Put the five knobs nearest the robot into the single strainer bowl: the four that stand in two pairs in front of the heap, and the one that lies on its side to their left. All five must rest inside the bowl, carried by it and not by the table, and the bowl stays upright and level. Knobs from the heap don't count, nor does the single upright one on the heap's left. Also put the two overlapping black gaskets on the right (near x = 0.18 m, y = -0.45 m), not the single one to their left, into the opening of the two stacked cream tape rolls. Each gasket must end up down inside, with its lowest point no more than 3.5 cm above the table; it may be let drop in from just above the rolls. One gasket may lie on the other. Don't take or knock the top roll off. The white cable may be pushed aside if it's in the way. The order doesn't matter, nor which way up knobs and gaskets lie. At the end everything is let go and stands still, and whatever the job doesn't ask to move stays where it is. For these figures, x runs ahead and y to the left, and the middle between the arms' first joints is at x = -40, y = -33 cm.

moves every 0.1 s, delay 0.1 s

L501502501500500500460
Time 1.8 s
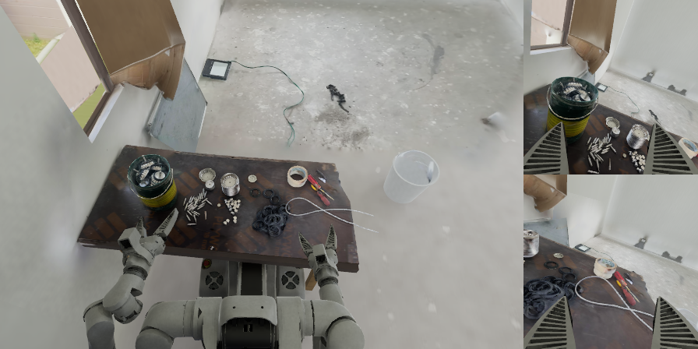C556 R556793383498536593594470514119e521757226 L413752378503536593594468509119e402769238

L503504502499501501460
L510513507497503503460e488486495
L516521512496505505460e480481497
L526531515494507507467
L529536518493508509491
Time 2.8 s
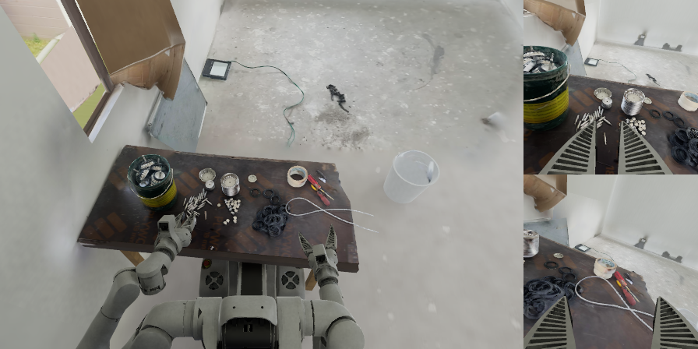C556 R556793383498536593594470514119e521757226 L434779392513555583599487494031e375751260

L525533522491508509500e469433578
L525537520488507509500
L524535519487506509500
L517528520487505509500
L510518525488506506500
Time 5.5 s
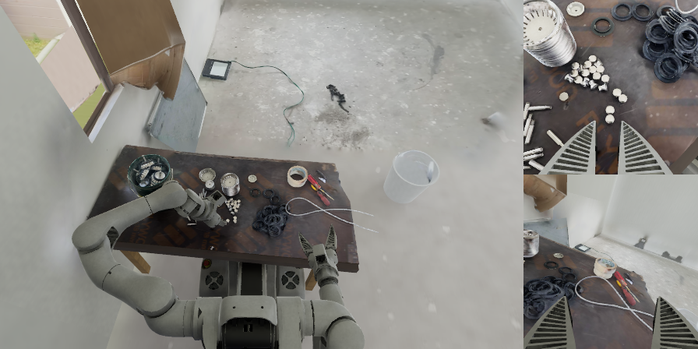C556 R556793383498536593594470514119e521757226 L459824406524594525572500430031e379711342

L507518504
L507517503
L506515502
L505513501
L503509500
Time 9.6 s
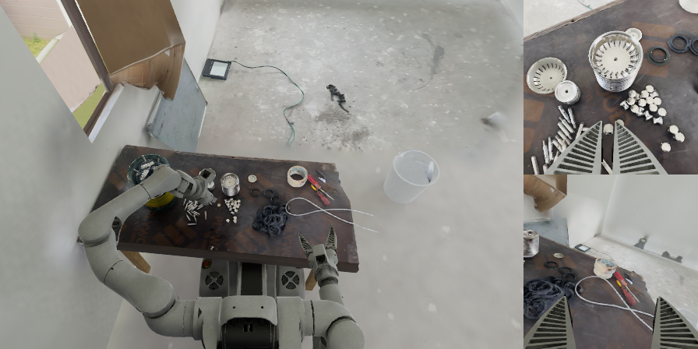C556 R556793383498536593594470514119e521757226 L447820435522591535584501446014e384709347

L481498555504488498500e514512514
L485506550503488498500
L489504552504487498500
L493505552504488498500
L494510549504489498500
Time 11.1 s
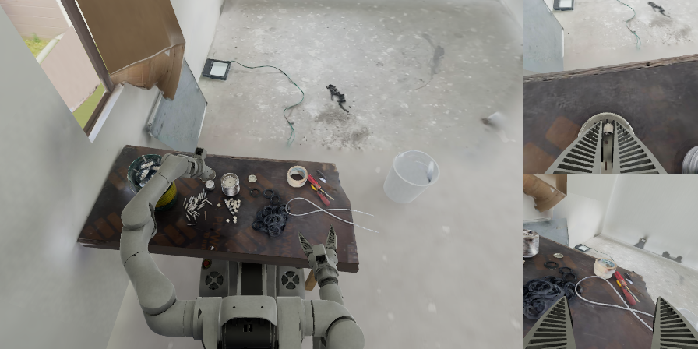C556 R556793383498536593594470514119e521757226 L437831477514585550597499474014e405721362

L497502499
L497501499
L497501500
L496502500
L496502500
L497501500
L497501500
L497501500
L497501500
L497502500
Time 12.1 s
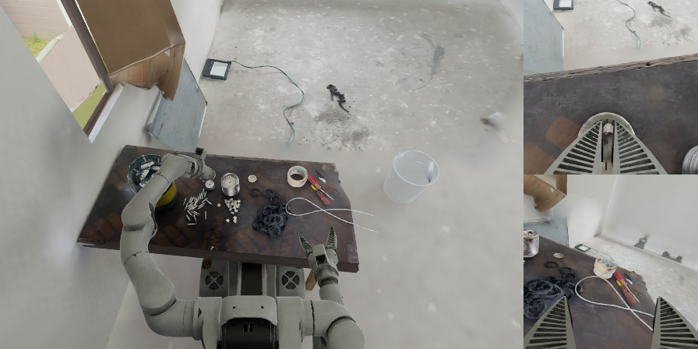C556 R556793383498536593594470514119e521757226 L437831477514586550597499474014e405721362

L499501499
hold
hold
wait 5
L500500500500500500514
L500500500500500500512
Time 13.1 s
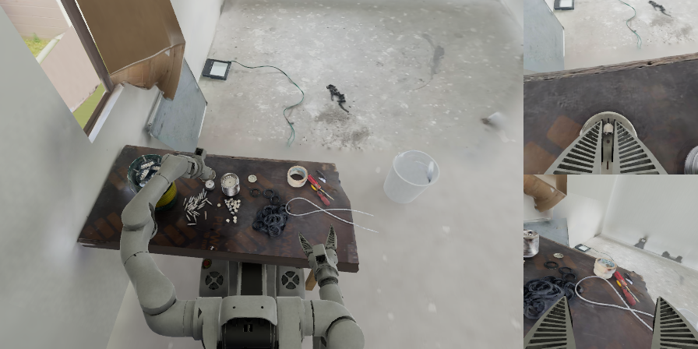C556 R556793383498536593594470514119e521757226 L437831476513586550597500474016e405721362

L500500500500500500506
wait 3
L500498500
L499495499
L499481495
L499468492500501500500
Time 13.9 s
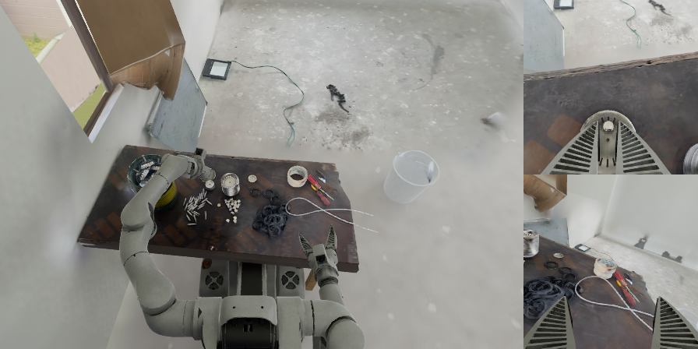C556 R556793383498536593594470514119e521757226 L437830475513586549597500474024e403721361

L501468478499507501500
L503474465498511502500
L504485456497513502508
L505493453497515502508
L506499452497515503505
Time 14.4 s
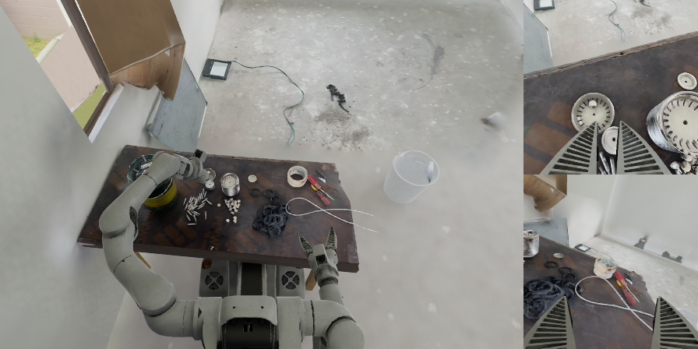C556 R556793383498536593594470514119e521757226 L440819459520588543591500458029e391715354

L508499453497514503500e480498481
L513501454497514503500e484500484
L517506451496514503500
L521507452497514502500
L523506454497513502500
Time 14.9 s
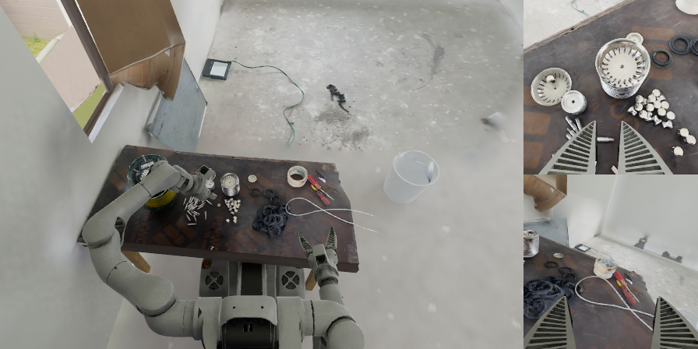C556 R556793383498536593594470514119e521757226 L448820435525591532577501436031e383713346

L523506457497512502500
L523506458497512502500
L519505464498510502500
L516504470498508502500
L512503478498506501500e502493502
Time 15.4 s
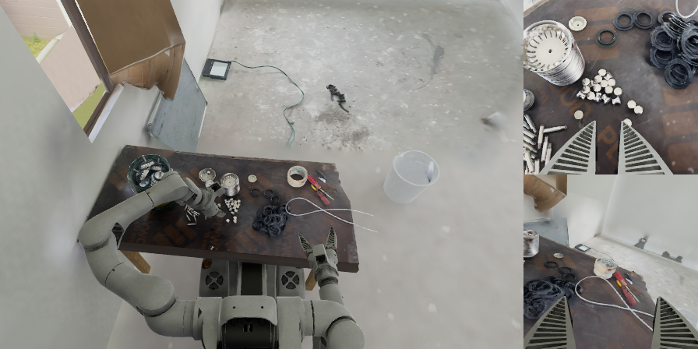C556 R556793383498536593594470514119e521757226 L459822415528593523563501422031e381713344

L509502484499505500500e502491502
L508494498
L504496501
L503498501
L502499501e502496502
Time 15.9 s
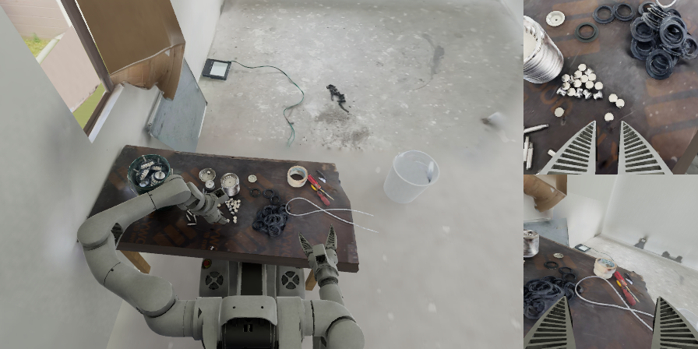C556 R556793383498536593594470514119e521757226 L461823409528594520558500419031e381711344

L502499501
L503496504
L503497503
L502498502
L502498502
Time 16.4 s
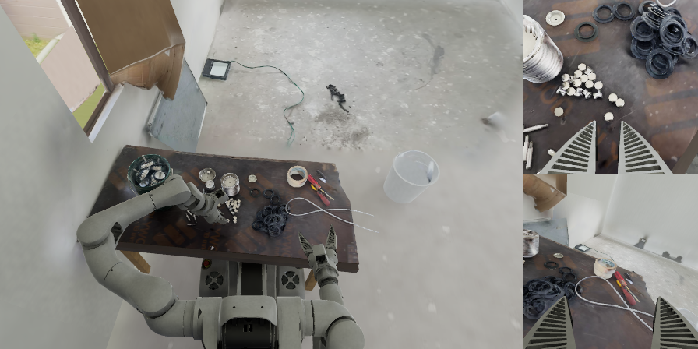C556 R556793383498536593594470514119e521757226 L461824409528594520558500419031e382710344

L502498502
L502499502
L502499502
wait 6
L501502501
L502504502
L505510503
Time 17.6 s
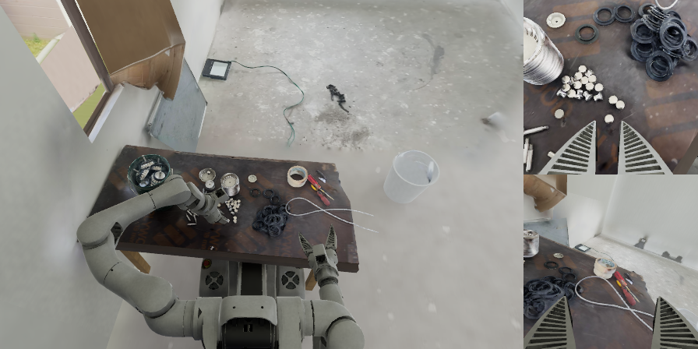C556 R556793383498536593594470514119e521757226 L462823410528594520558500419031e382710345

L507515503
L506517502e509502510
L505517502e508502509
L504509506
L503510503
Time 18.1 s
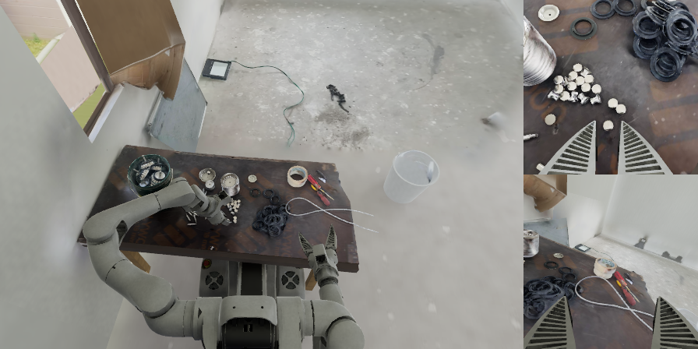C556 R556793383498536593594470514119e521757226 L464830411528594520558500419031e385712348

L502510499
L502507499
L501504499
L500503499
L500502499
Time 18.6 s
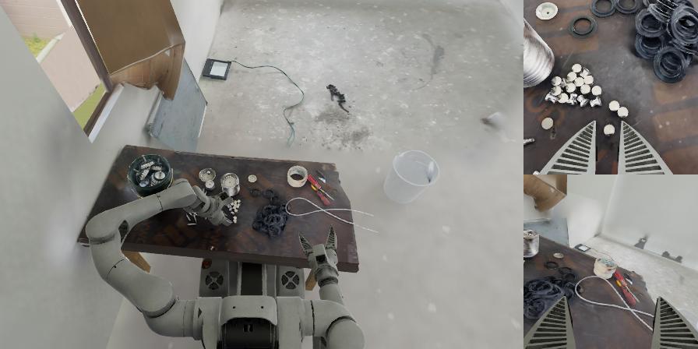C556 R556793383498536593594470514119e521757226 L465833412529594521558500419031e386713349

L500502499
L500502499499500501495
L500502499499500501495
L500501497499500500494
L499501497499500500494
L499501497500500500494
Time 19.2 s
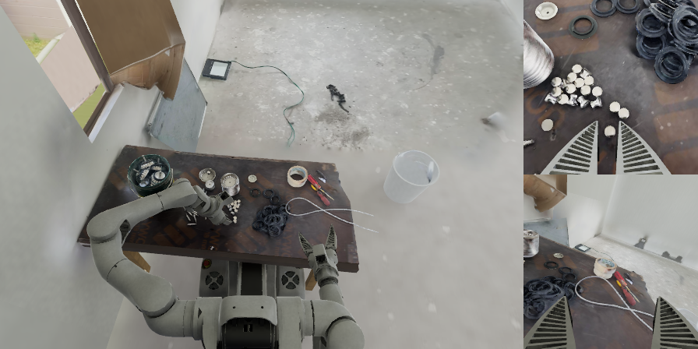C556 R556793383498536593594470514119e521757226 L465833412528594520558500419024e386713349

L499501498500500500494
L500501498500500500494
L500501499499500500494
L500501498499500500495
L500501498500500500495
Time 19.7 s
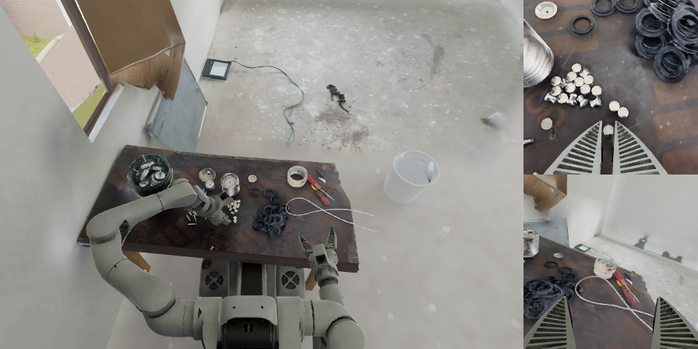C556 R556793383498536593594470514119e521757226 L465833412528594520558500419014e386713349

L500501498500500501495
L500501499500500500507
L500501498
L499501498
L500501498
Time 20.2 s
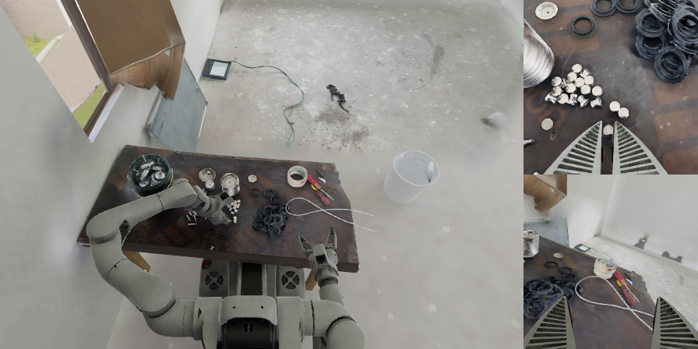C556 R556793383498536593594470514119e521757226 L465833412528594520558500419014e386713349

L500501498
L500501498
L500501498
L500501498
L500501498
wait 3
L500498500
L500496500
L499483501
L498470503500499500500
L487468518501494500500
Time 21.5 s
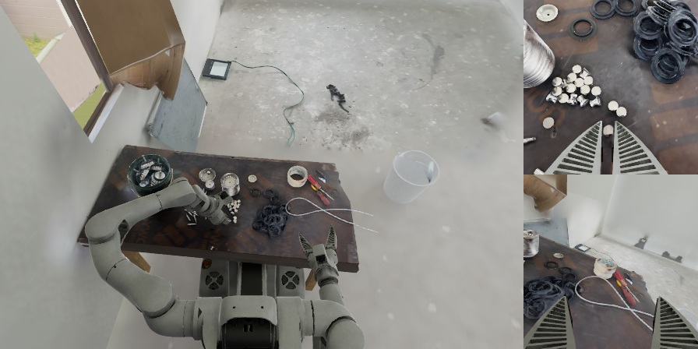C556 R556793383498536593594470514119e521757226 L465830411529594520559499419014e385712348

L477472530503490499500
L470482539503488499500
L468491541503487498500
L470494542503486498500
L470495542504486498500
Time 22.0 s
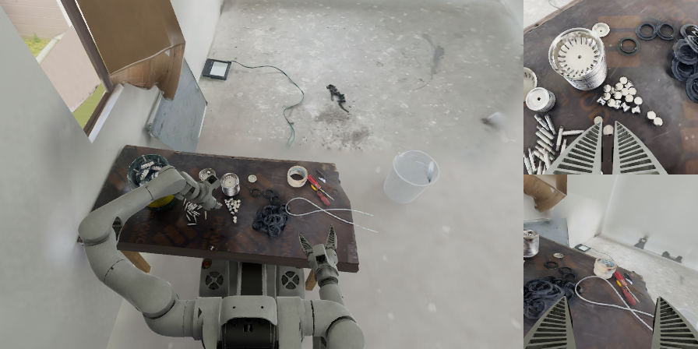C556 R556793383498536593594470514119e521757226 L453820427526592529572501431014e383708346

L474496543503486498500
L477497543503486497500
L481498545504486497500
L484500545503486497500
L487500546503486497500
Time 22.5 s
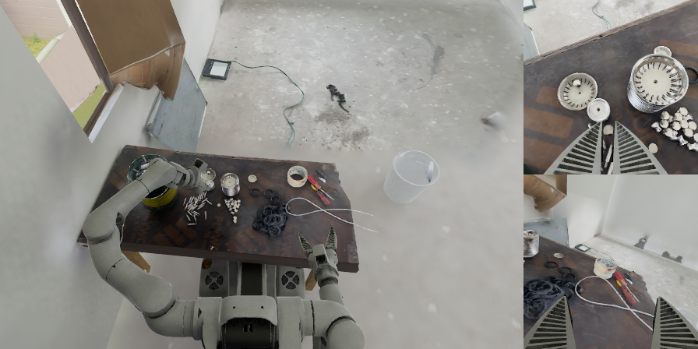C556 R556793383498536593594470514119e521757226 L439819449521589541587502452014e386710349

L488499547503486498500
L490505543503488498500
L492510540503489497500e523517517
L496519528502493498500e520520514
L500532514500496499500
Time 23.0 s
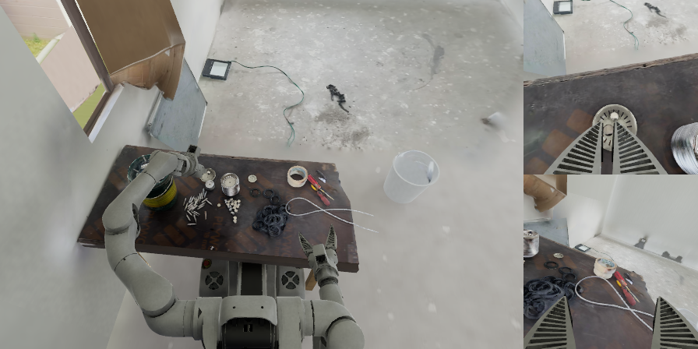C556 R556793383498536593594470514119e521757226 L432820472514585550596500472014e395714357

L503526507
L503518504
L503509502
L502504501
L502501501
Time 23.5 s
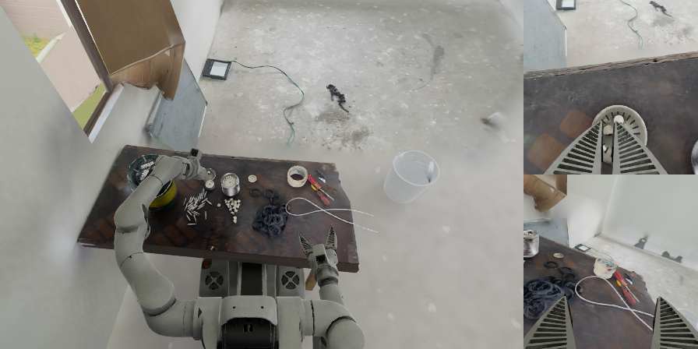C556 R556793383498536593594470514119e521757226 L432830475514585550597500475014e400720360

hold
hold
hold
L500500501500500500514
L500500501500500500511
L500500500500500500506
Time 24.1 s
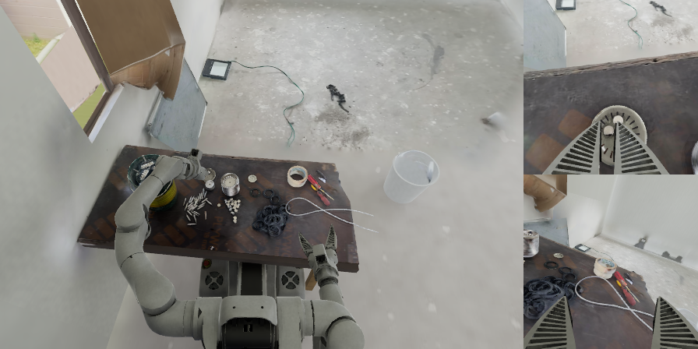C556 R556793383498536593594470514119e521757226 L432830475514585550597500475021e401720360

hold
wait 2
L500496500
L500493499
L500480492
L502467486499499500500
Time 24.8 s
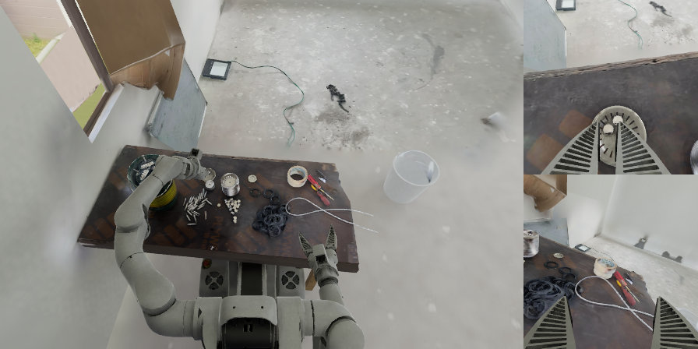C556 R556793383498536593594470514119e521757226 L433829474513585550597500475024e399719359

L506471468497497501500
L512480452496495501500
L515494441495495501508
L515502439495494501508e476516478
L521504443495494501505e483516483
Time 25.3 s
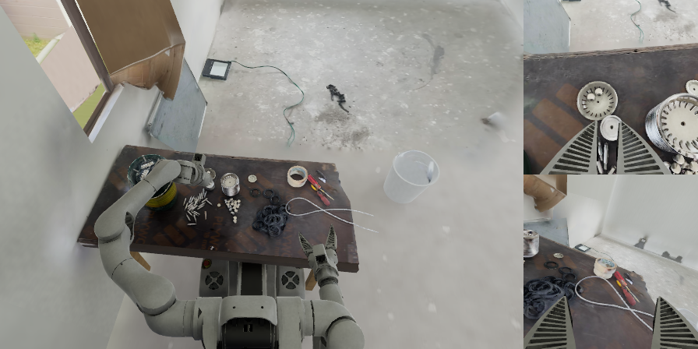C556 R556793383498536593594470514119e521757226 L439817454509588546598499482029e388717351

L526510441494494501500
L534507448495494500500
L539506454496494500500
L541488471500494500500e527439521
L545482477502495500500e537443523
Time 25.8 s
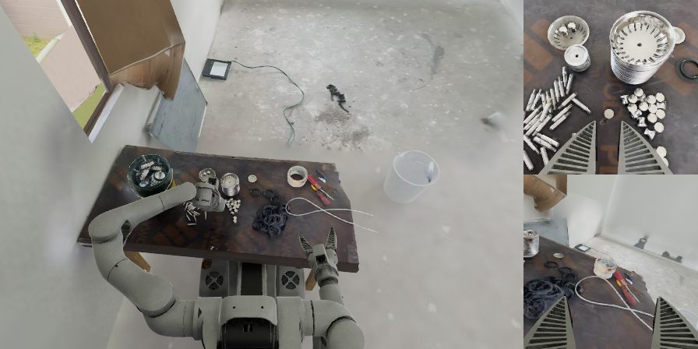C556 R556793383498536593594470514119e521757226 L454827423503594535600500494031e388713351

L542481485502496500500
L537488484501497500500
L525496484
L518497488500499500500
L510498494e517485504
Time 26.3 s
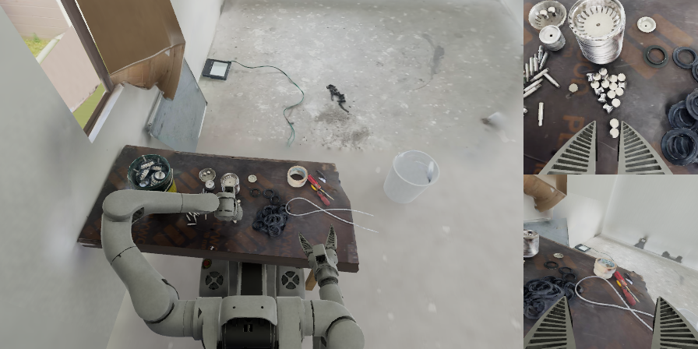C556 R556793383498536593594470514119e521757226 L471824412500594535600500501031e402697359

L505498498e515483502
L504495502
L503496502
L502498500
hold
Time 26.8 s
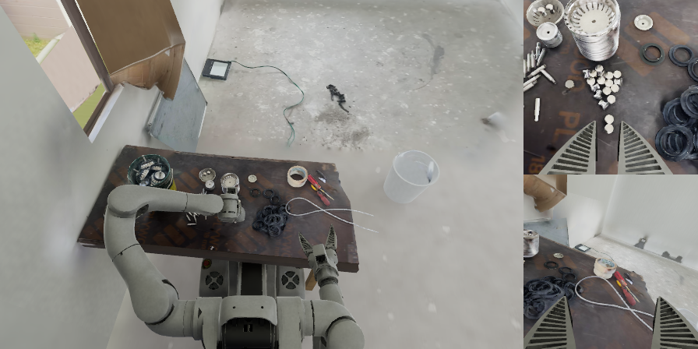C556 R556793383498536593594470514119e521757226 L472823411500594535600500501031e407693360

hold
L501501501
L501504502
L500510505e514493504
L500515507e519493505
L502510512
L501512509
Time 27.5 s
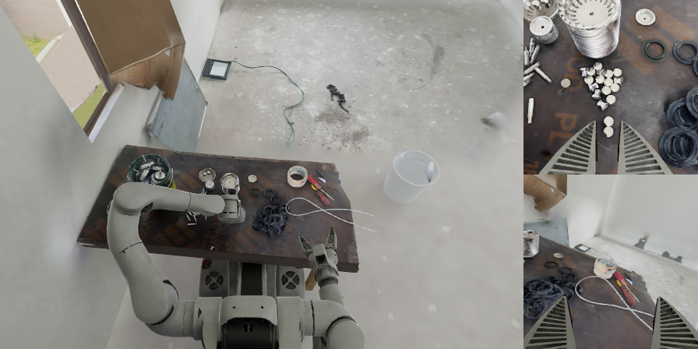C556 R556793383498536593594470514119e521757226 L473828413500594534600500501031e412692362

L500513504
L500512502e513498504
L500509502e514494503
L502501505
L501500504
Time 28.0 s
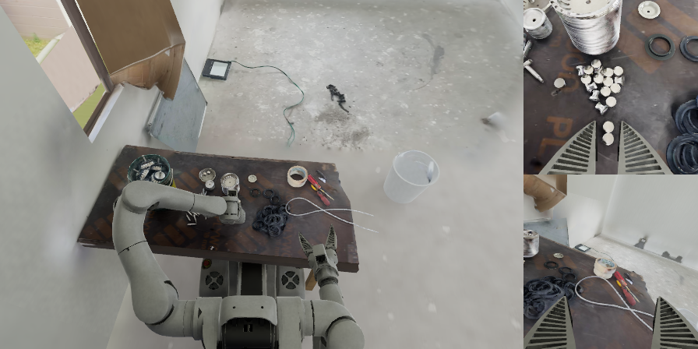C556 R556793383498536593594470514119e521757226 L473834414500594534600500501031e416692363

hold
hold
Le504496500
L500500501500500500495e504496500
L501498502500500500495
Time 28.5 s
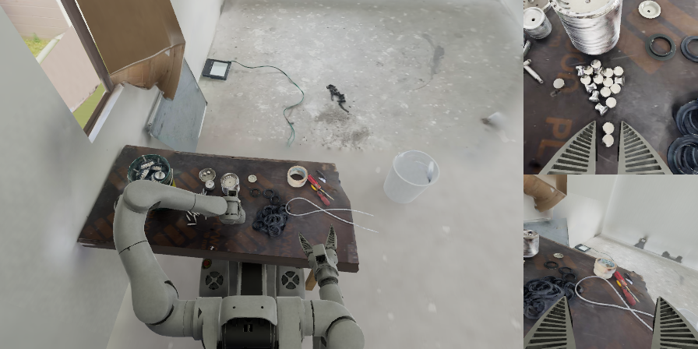C556 R556793383498536593594470514119e521757226 L473834414500594534600500501030e417692363

L500499501500500500494
L500499501500500500494
L501499501500500500494
L501499500500500500494
L501499500500500500494
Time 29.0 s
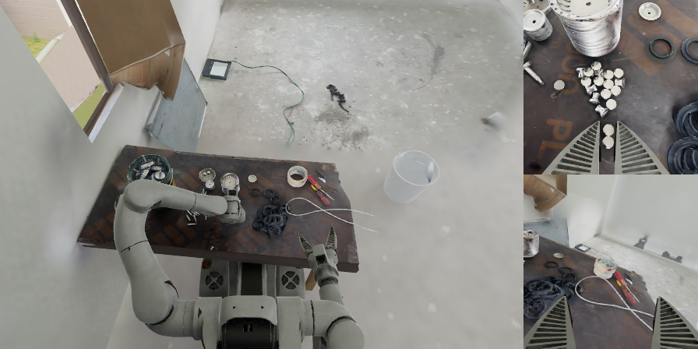C556 R556793383498536593594470514119e521757226 L472834415500594534600500501019e418692363

L501499500500500500494
L501499500500500500494
L500499500500500500495
L500499500500500500495
L500499500500500500507
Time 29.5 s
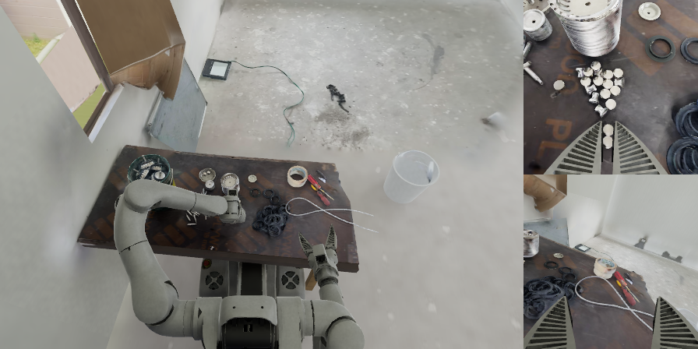C556 R556793383498536593594470514119e521757226 L473834415500594534600500501014e418692363

hold
hold
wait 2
L500498500
L500495500
L498483501
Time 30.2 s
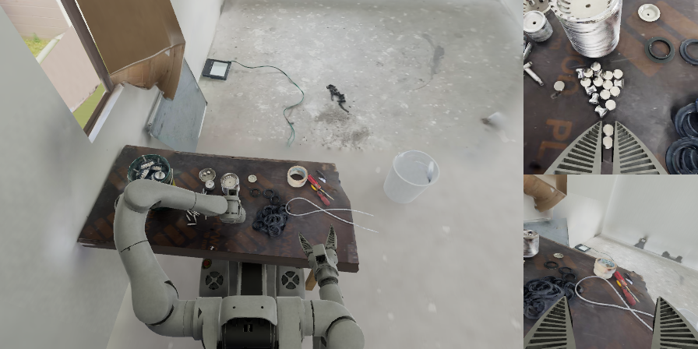C556 R556793383498536593594470514119e521757226 L473833415500594535600500502014e417690363

L496472502
L482470516502503500500
L469473528503505499500
L459482536504505499500
L456489539505505499500
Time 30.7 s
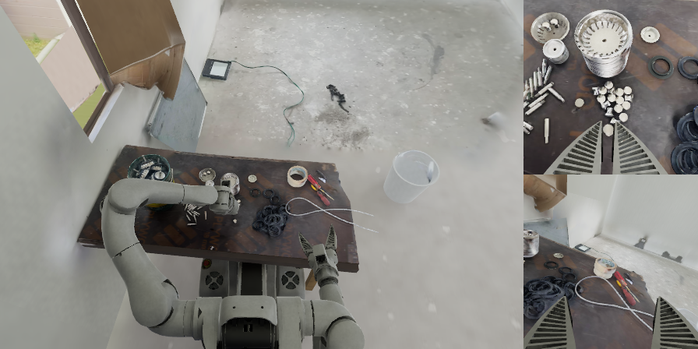C556 R556793383498536593594470514119e521757226 L464822422502593536600499496014e410684358

L456494539504505500500
L457494541504505500500
L464496546505505500500e487511498
L470498550505505499500e493516503
L478504549503506499500
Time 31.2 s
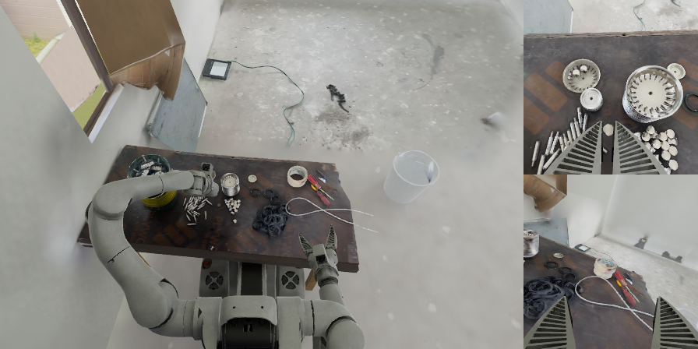C556 R556793383498536593594470514119e521757226 L446817444507589545599499486014e403685355

L484505550503506500500
L492509548504506501500
L493516544503505501500e520530518
L496525530501504500500e516533516
L494536514
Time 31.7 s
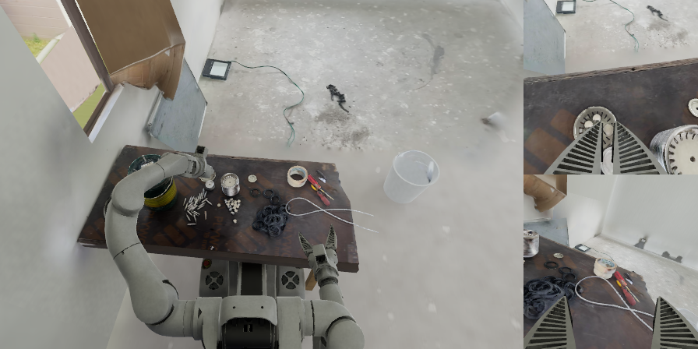C556 R556793383498536593594470514119e521757226 L440819470513585551597499476014e410694362

L498531505
L501522502
L501513501
L501506501
L500503501
